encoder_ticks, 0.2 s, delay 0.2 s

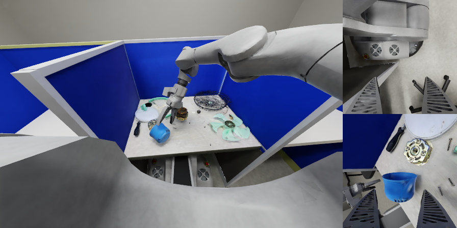R joints 13 9 -127 -37 88 -69 72, 172 104 118, -43 38 -82, 64 -51 -58, 119. L joints 166 21 -10 -155 73 15 -65, -179 279 -78, 16 0 -99, -99 0 -16, 119. Base. Head 4 42. Camera -240 28 557, 75 7 -66, 6 -100 -3
2195,2149,606,1632,3046,1263,2863,119,3932,2282,1938,279,2878,2215,1313,119,0,0,2048,2097,2522

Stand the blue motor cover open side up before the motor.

2178,2152,615,1628,3057,1266,2821,119,3932,2282,1938,279,2878,2215,1313,119,0,0,2048,2097,2522
